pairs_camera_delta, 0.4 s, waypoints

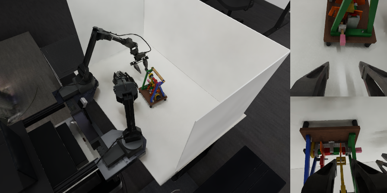R -63 -74 1355, 45 25 86, -50 -72 48, 23. L -14 -200 1528, 39 91 15, -86 42 -29, 49. Camera 1231, 0 -58 -81

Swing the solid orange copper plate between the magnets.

R: position x=+57 y=+53 z=+33 rotation rx=+10.3 ry=+17.5 rz=-11.4 grip=-1 | L: position x=+0 y=+0 z=+0 rotation rx=-0.1 ry=+0.0 rz=+0.1 grip=+1
